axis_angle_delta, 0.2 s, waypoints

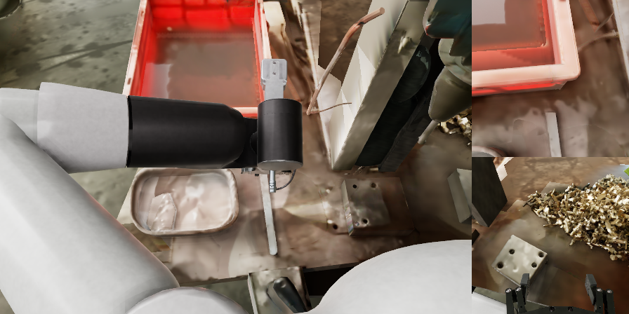R 247 -450 225, 76 27 -59, 33 -94 -1, 69. L 363 131 76, 35 -2 -94, -4 -100 0, 22. Camera 2 201 705, 53 -2 -85, -2 -100 1

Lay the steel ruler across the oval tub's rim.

left position: 0.0 -0.2 -1.1; rotation: 0.05 -0.01 1.00 2.4; gripper: 2.3
